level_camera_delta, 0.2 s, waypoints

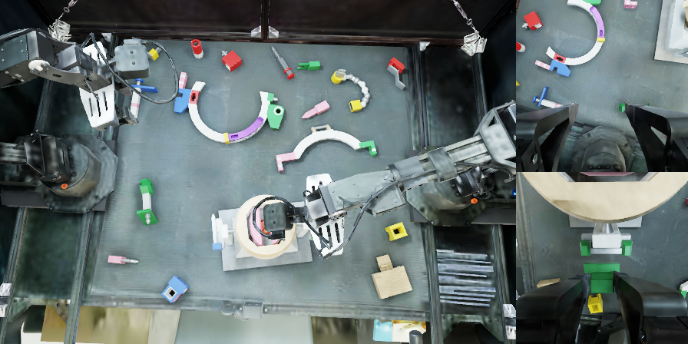R 133 822 124, 7 100 -1, -10 2 99, 22. L -250 705 330, 32 94 7, 23 -1 -97, 50. Camera 1008, 0 96 27, 100 0 0

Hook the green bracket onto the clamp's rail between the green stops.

R490501502498501501478 L500500500500500500501
